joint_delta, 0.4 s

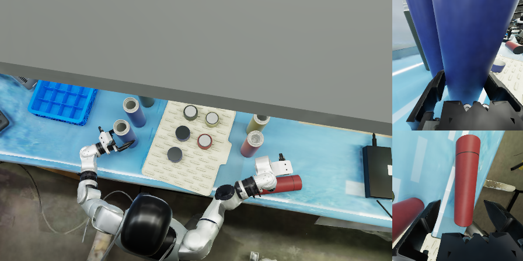R joints -77 -25 -71 39 30 80 -91, 317 -332 99, 1 -31 -95, -89 -44 14, 84. L joints -16 42 4 45 -42 -22 -70, 321 240 86, 73 -68 -7, -68 -73 1, 62. Camera 53 -124 1328, 28 9 -96, 30 -95 0

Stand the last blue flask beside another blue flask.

R523497508494475496525501 L500500500500500500500459
